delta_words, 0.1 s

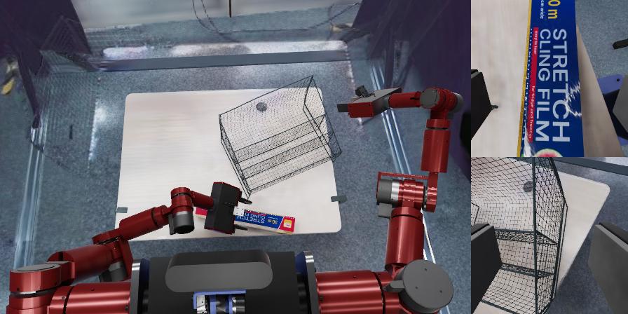R 359 1046 589, -54 76 37, 79 31 52, 55. L 21 1210 262, 67 74 -5, -19 10 -98, 78. Camera 1291, -1 93 36, 100 1 0

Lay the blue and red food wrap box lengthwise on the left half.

R right 0 close 1 L right 1 down 3 tipaway 0
